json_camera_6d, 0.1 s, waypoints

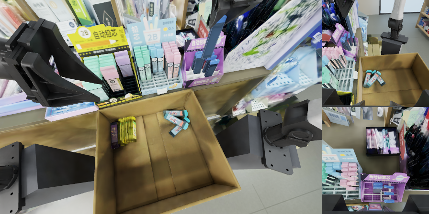R 138 -203 281, -11 -16 98, 97 -21 8, 27. L -140 -36 250, 90 9 43, 14 87 -48, 44. Camera 519, 0 -48 -88
{"right": {"position": [0.138, -0.203, 0.281], "rotation": [-0.194, -0.964, -0.183, 0.975, -0.211, 0.077], "gripper": 0.027}, "left": {"position": [-0.140, -0.036, 0.250], "rotation": [0.419, -0.488, -0.765, 0.141, 0.868, -0.477], "gripper": 0.044}}

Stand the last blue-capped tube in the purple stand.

{"right": {"position": [0.144, -0.202, 0.288], "rotation": [-0.172, -0.967, -0.186, 0.979, -0.188, 0.073], "gripper": 0.017}, "left": {"position": [-0.139, -0.035, 0.253], "rotation": [0.430, -0.496, -0.755, 0.136, 0.862, -0.489], "gripper": 0.044}}
